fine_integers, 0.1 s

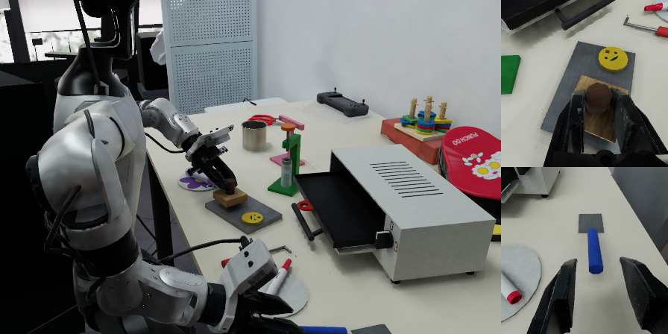R 190 -352 69, 90 -7 -43, -7 -100 1, 39. L 236 71 59, 47 -68 -56, -81 -58 2, 21. Camera -17 -776 510, 30 85 -42, 94 -33 0
18951,-35172,6950,26190,-871,16501,3892,23597,7137,5940,21731,-11014,11393,2130

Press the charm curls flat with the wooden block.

18953,-35176,6950,26189,-867,16499,4012,23381,7629,4652,22004,-11004,11090,0
